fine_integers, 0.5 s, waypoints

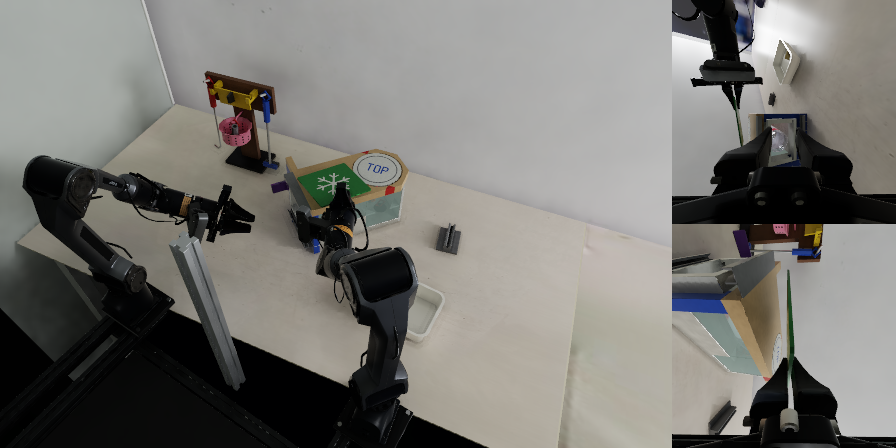R 356 -73 216, 94 31 -15, 13 8 99, 3. L 236 118 159, 37 -84 -39, -29 29 -91, 29. Camera -352 -370 993, 60 27 -75, 41 -91 0
35649,-7259,21583,10942,15795,13278,296,23576,11792,15892,-6877,24035,-16467,2941

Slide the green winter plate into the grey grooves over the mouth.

25655,-7185,21998,15753,17165,17648,0,23581,11790,15866,-6877,24029,-16457,3040
